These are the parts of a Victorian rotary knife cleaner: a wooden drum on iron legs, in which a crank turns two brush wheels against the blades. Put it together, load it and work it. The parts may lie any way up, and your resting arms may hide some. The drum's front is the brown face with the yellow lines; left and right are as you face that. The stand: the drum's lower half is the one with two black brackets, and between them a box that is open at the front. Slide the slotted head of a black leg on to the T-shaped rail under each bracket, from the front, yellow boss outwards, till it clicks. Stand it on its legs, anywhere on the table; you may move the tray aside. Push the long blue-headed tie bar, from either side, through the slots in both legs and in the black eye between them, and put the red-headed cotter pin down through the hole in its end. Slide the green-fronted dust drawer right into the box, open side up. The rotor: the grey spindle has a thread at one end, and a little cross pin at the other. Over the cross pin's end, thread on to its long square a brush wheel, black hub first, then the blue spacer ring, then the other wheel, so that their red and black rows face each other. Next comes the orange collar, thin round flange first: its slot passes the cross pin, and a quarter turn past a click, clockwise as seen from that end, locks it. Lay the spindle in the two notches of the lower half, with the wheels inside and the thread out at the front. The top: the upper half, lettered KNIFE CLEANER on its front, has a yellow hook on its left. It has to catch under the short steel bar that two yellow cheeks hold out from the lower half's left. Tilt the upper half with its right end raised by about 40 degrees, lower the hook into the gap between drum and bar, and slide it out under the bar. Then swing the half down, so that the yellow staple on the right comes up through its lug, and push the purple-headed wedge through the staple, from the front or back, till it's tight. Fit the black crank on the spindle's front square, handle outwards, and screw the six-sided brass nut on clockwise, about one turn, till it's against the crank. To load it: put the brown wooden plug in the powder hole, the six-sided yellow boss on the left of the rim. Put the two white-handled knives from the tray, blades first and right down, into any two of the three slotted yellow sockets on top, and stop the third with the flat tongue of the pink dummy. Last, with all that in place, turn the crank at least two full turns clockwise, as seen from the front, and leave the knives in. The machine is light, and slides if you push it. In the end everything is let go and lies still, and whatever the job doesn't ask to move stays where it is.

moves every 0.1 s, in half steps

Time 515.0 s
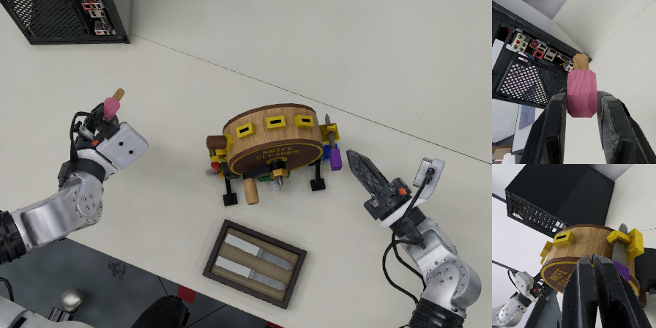C572 R538691316440498580537588530000e552689239 L449699335510537593551578464021e411663268

L543468483500542549490
L539466484500540549490
L539466484502540549490
L539464484502540549490
L542464485502540549490
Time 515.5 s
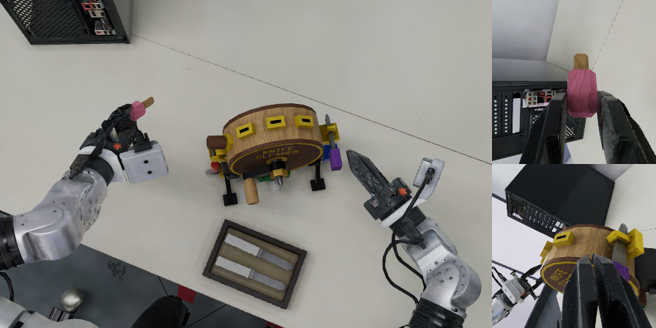C572 R538691316440498580537588530000e552689239 L459693331525543587512587453021e412660268

L544462487502540547490
L546462486503540546490
L550462484502540547490
L552462484502540547490
L550462486502540547490
